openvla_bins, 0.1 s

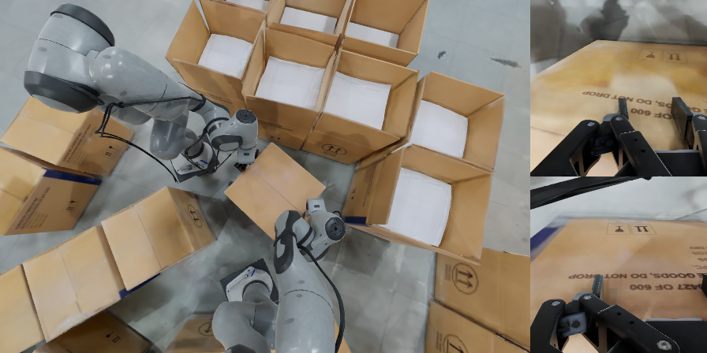R 175 187 911, -10 10 99, -67 73 -14, 88. L -88 -46 948, -7 46 89, 66 -65 39, 44. Camera 1204, 0 -19 -98

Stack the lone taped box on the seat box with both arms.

128 127 125 129 128 129 255 128 127 125 128 128 127 126
